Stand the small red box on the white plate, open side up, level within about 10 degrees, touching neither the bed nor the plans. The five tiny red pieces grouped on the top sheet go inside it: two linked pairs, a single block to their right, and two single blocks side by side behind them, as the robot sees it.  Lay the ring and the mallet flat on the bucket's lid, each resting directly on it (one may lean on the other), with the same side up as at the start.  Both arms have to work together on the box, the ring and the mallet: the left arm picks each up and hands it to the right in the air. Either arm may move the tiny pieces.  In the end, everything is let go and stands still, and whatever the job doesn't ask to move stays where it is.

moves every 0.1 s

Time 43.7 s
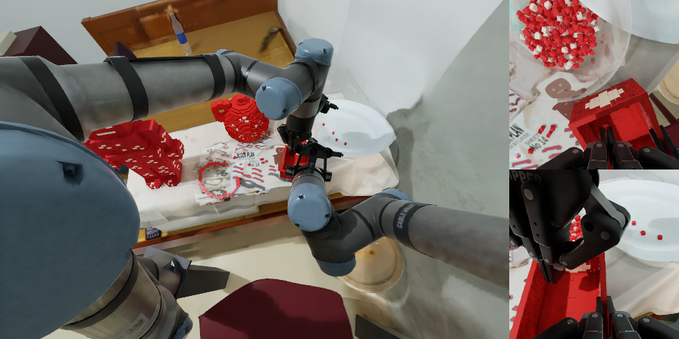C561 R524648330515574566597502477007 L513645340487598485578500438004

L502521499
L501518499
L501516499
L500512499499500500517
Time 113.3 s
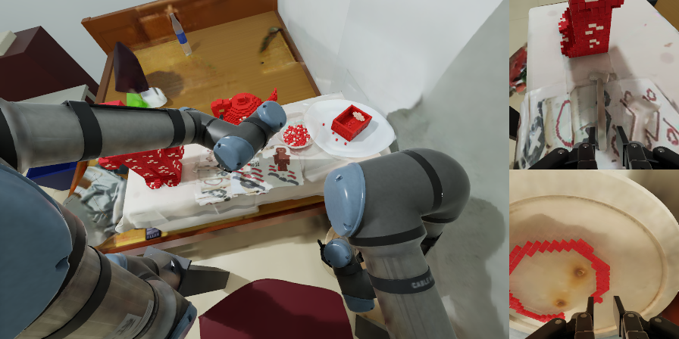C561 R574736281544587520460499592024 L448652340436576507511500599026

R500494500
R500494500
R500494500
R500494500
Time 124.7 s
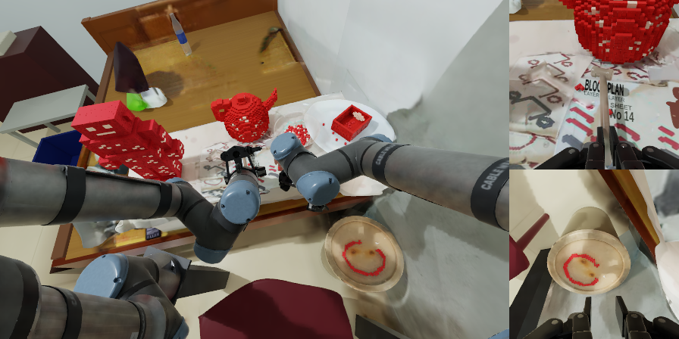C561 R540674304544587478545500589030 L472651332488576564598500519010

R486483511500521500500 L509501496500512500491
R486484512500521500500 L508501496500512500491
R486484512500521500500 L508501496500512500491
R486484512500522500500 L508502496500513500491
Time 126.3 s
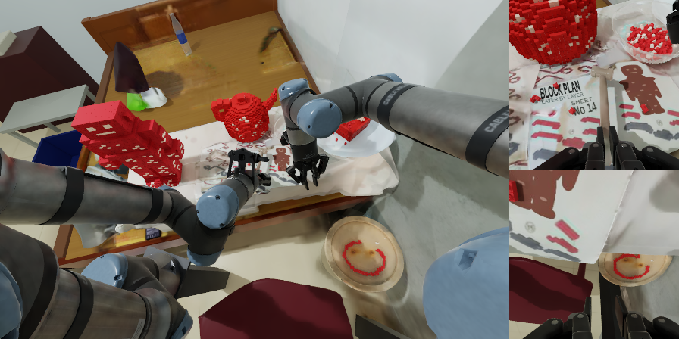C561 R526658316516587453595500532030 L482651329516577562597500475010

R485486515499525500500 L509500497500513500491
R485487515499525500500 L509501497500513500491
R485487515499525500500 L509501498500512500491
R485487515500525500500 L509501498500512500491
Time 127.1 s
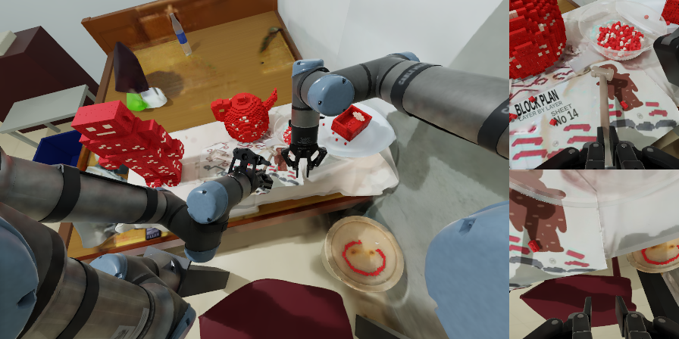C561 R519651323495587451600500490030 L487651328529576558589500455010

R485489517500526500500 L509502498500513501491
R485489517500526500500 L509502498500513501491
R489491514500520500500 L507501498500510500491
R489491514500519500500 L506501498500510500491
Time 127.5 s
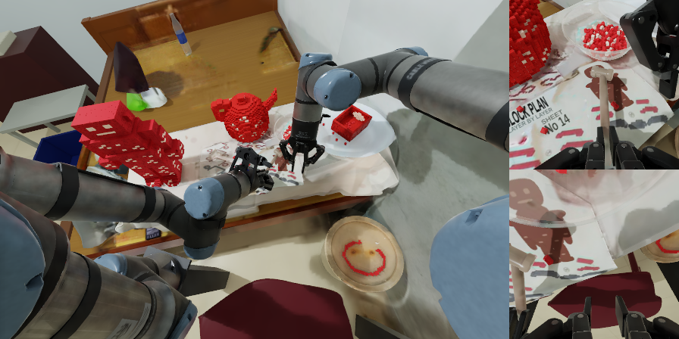C561 R515649326486587452596500472030 L489651328534576555585500447010

R489491514500519500500 L506501499500509500491
R490492512500516500500 L505501499500508500491
R490492512500516500500 L505501499500508500491
R491492512500516500500 L505501499499508500491
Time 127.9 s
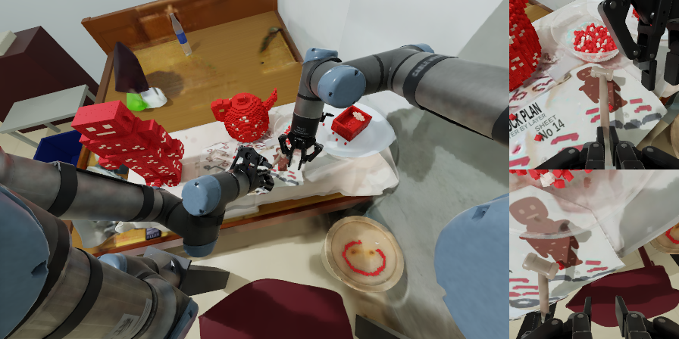C561 R513647329479587454590499457030 L491651328539576552580500440010

R491492512501516500500 L505502499499508500491
R493494510501513500500 L504501500499506500491
R493495509501512500500 L504501500500506500491
R494496508500511500500 L504500501500505500491
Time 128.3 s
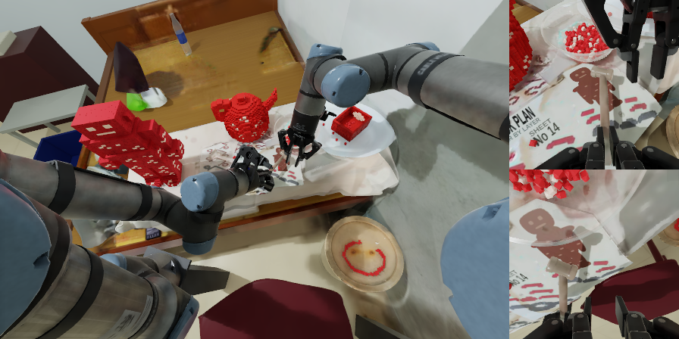C561 R511646332474587458585499447030 L492651328542576549577499436010

R494496508500511500500 L504500500500505500491
R494496508500510500500 L504500500500505501491
R494496508500510500500 L503501500500505501491
R494496507500509501500 L503500500500504500491
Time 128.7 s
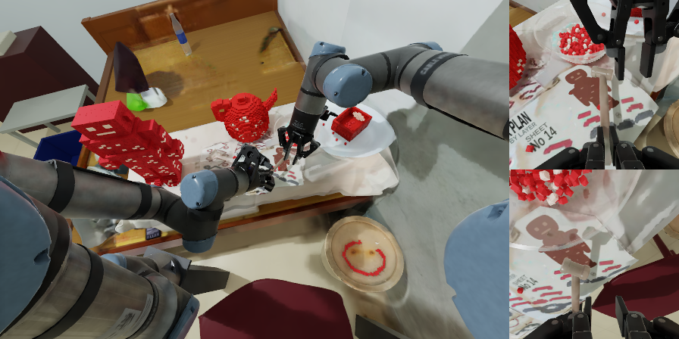C561 R510645334470587460580499440030 L493651328543577547574500433010

R495496507500508501500 L503500501500504500491
R496497506500507500500 L502500501500504500491
R496497506500507500500 L502500501500503500491
R496498505500506500500 L502500501500503500491
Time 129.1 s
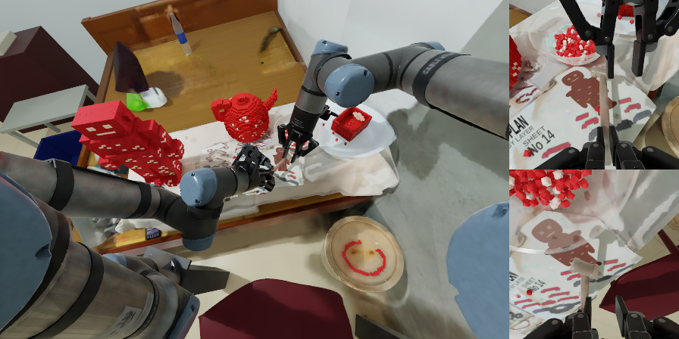C561 R508644335468587462576499435030 L494651328545577546572500430010

R497498505500506500500
R497498504500505500500 L502500500500503500491
R497498504501505500500
R497498504501504500500
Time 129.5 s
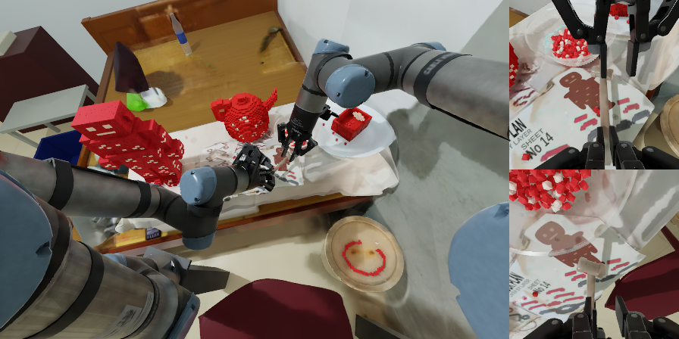C561 R508644336466587463573499431030 L494651328546577545570500429010

R498498504501504500500 L501500500
R498498503500504500500 L501500500500502500491
R498498503500504500500 L501500501
R498498503500504500500 L501500501
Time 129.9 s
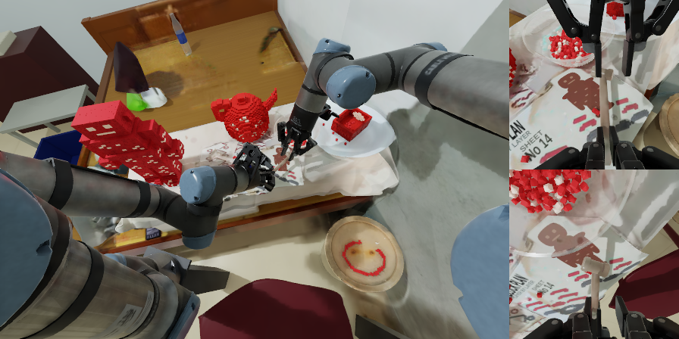C561 R507644337465587464571500429030 L494651328547577544569500428010

R497498504500504500500 L501500501500502500491
R497498504500504500500 L502500500
R497498504500504500500 L502500500500502500491
R498499503500503500500
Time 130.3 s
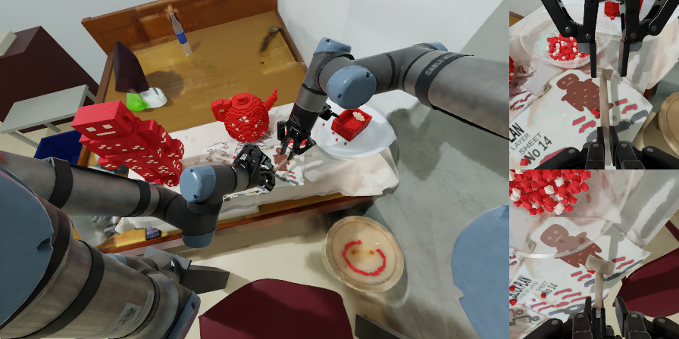C561 R507643338464587466568499427030 L495651328548577543568500426010

R499499502
hold
hold
hold
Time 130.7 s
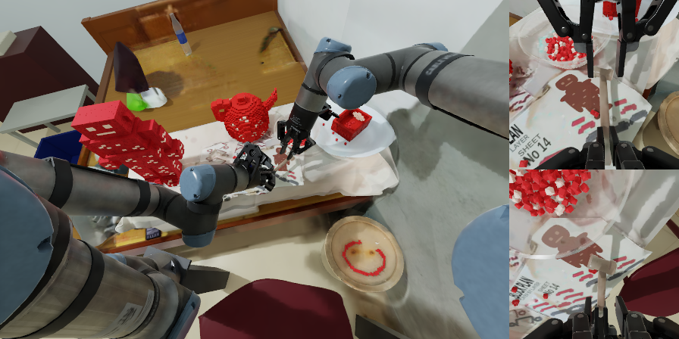C561 R506643338463587466567499426030 L495651328548577543567500426010

R498505499
R497511497501499500500
R495516496
R494519494
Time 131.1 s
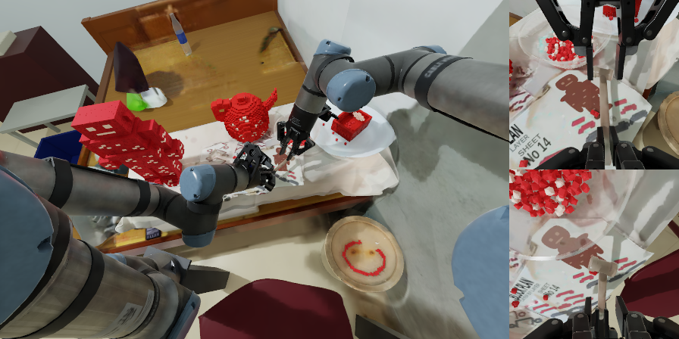C561 R506645338463587467567500426030 L495651328548577543567500426010

R494520494500498499500
R494519494
R495518495
R496516495
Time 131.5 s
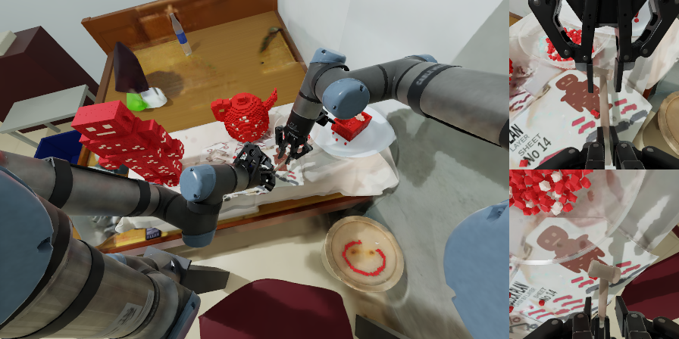C561 R505649337464587467568500426030 L495651328548577543567500426010

R496514496
R497511497
R498508497
R499506498500499500470
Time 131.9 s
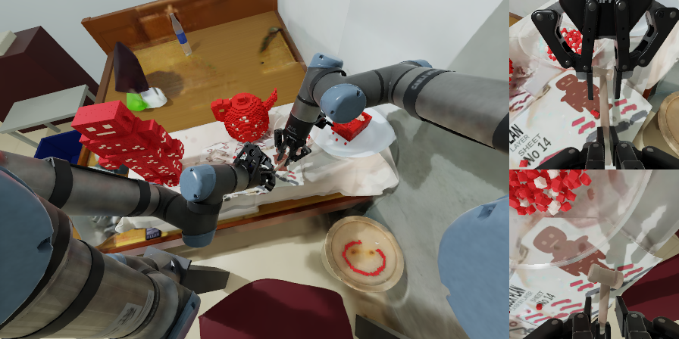C561 R504651336464587466568500427030 L495651328548576543567500426010

R499504498500499500470
R499503499500499500470
R499503499
R500503499500500500482
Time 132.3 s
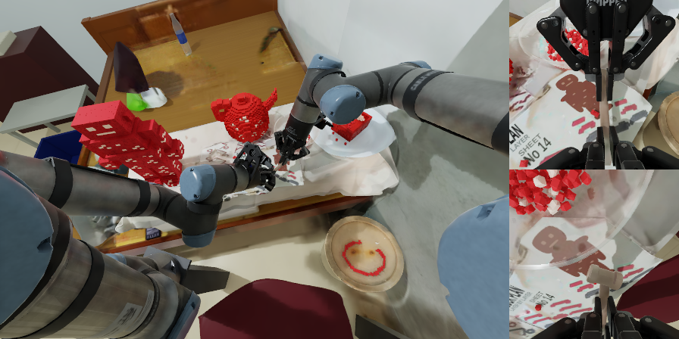C561 R504651336464587467568500427010 L495651328548576543567500426010

R500502499500500500490
R500502499500500500490
R500501499500500500490
hold
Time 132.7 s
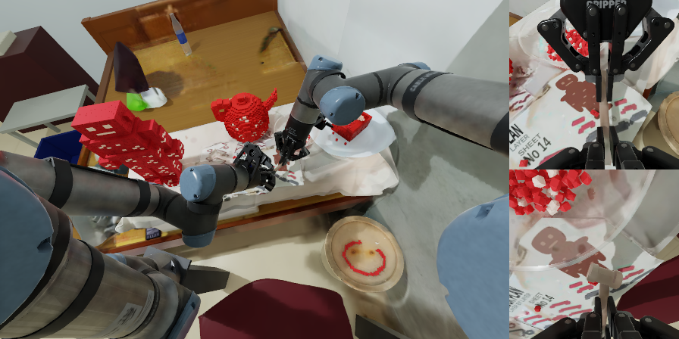C561 R504652336464587467568500427010 L495651328548577543567500426010

hold
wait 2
L499500500500500500517
L499499500500500500517
L499498500500500500517
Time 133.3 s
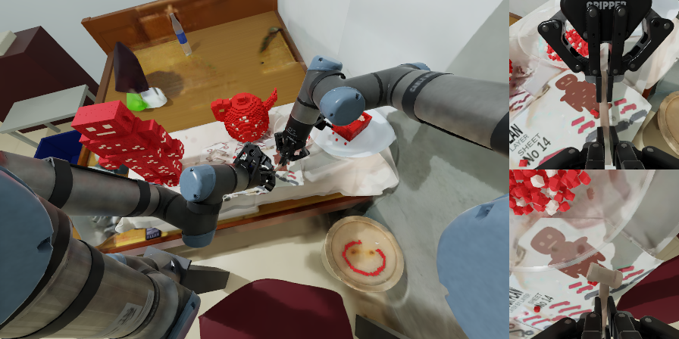C561 R504652336464587466568500427010 L495651328548576543567500426012

L499498500500500500517
L499496499500500500512
L498494498
L498493498
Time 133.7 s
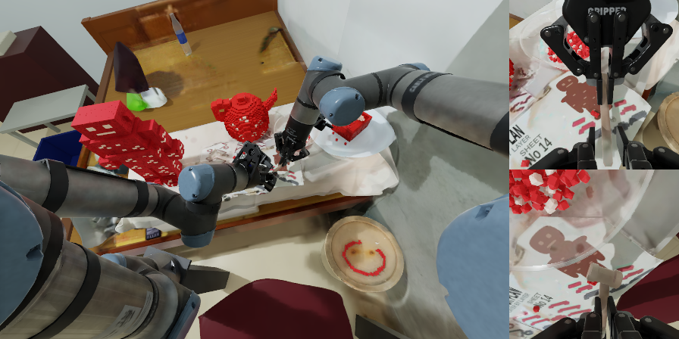C561 R504652335464587466568500427010 L495650328548576543567500426027

L497492497
L497493497
L497493497
L497494498
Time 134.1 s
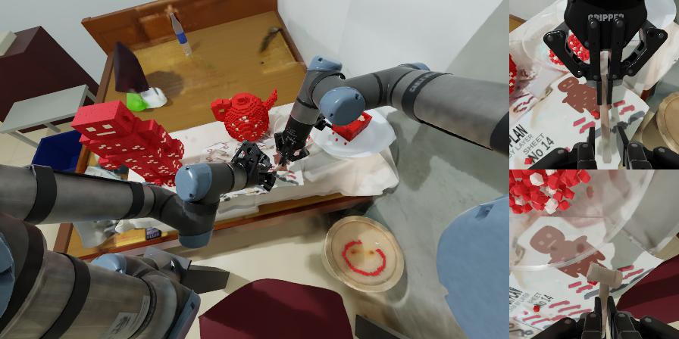C561 R504652335464587466568500427010 L494648327548576543567500426027

L498494498
L498495498
L498496498
L498496498
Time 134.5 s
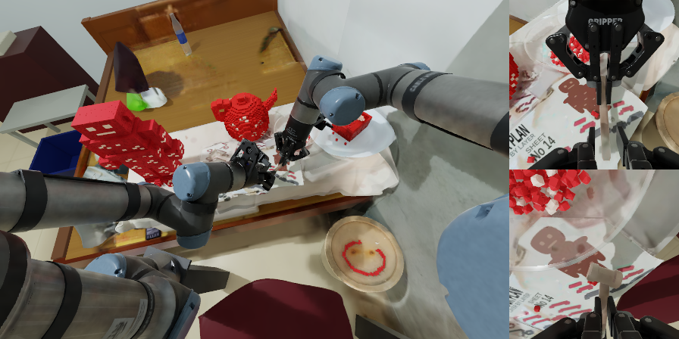C561 R504652336464587466568500427010 L494646327548576543567500426027

L498497498
L499497499
L499497499
L499497499
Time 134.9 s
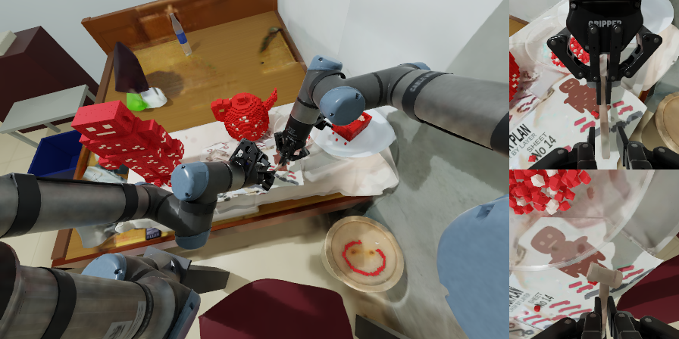C561 R504652336464587467568500427010 L494645327548576543567500426027

L499497499
L499497499
L499497499
L498497499
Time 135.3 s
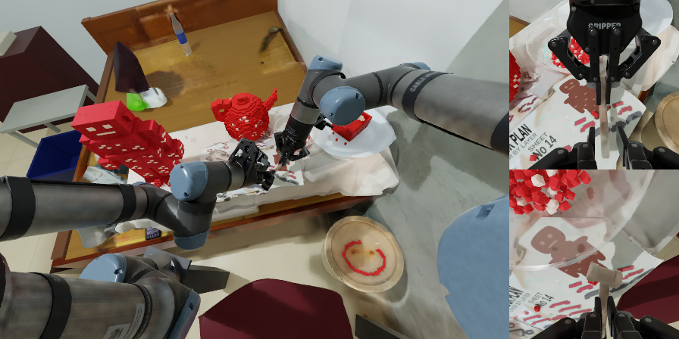C561 R504652336464587467568500427010 L493644327548576543567500426027

L498497499
L498497499
L499498499
hold
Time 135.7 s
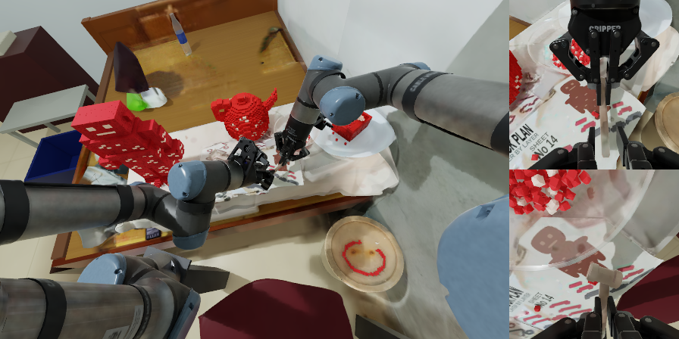C561 R504652336464587467568500427010 L493644326548576543567500426027

hold
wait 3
R505500497500496500490 L499500500
R511501494500492500490
R516501490499489500490 L498499501
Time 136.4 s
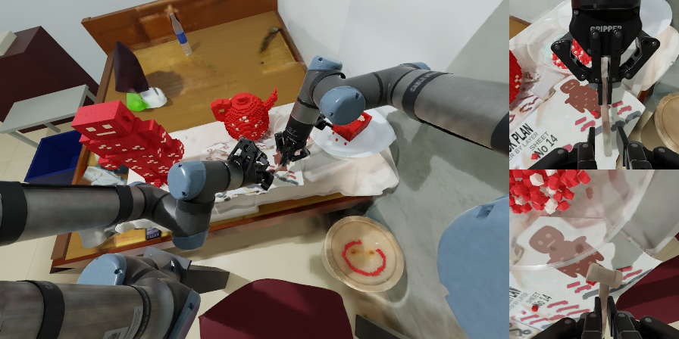C561 R505652335465587466570500429010 L493643326548576543567500426027

R519500489500487500490 L498499502
R520500489500485500490 L498498502
R521500488500484500490 L498498502
R522501488500483500490 L498498502
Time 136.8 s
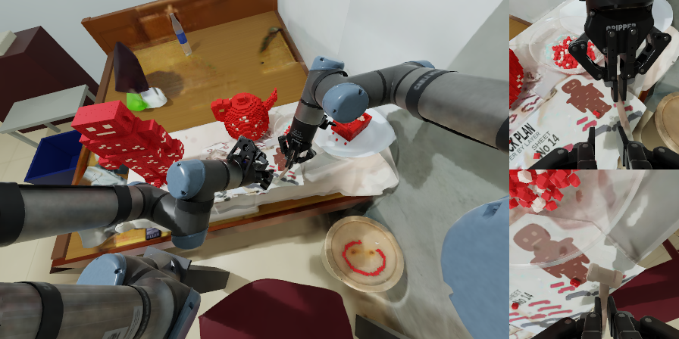C561 R509652332470587461578500438010 L492643327548577543567500426027

R522501488500483500490 L498498502
R522501488500483500490 L498498502500500500505
R522501488500482500490 L498498502500500500505
R521501488500482500490 L498498502500500500505
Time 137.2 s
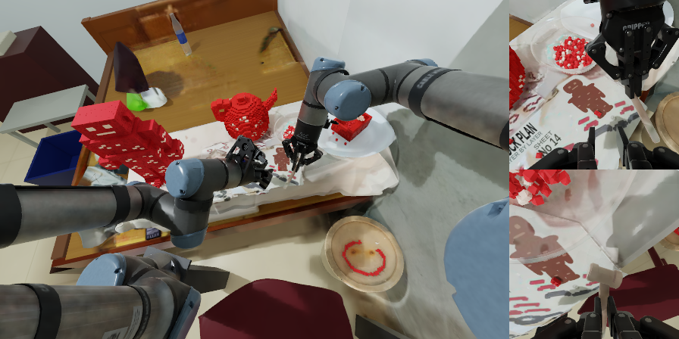C561 R514653329475587458585500448010 L492643327548577543567500426027

R521502488500482500490 L498497502500500500506
R522502488500481500490 L498497502
R521503488500481500490 L498497502
R522503487500480500490 L498497502
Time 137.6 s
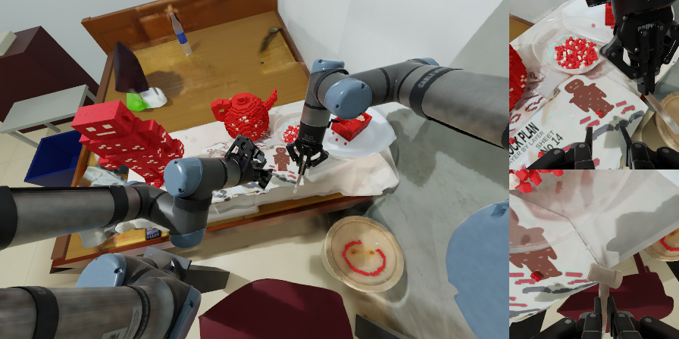C561 R520653326482587454593500464010 L491642327548577543567500426032

R522504487499480500490 L498497502
R521504487499480500490 L499497502
R521505487499479500490 L499497502
R521505486500479500490 L499498502
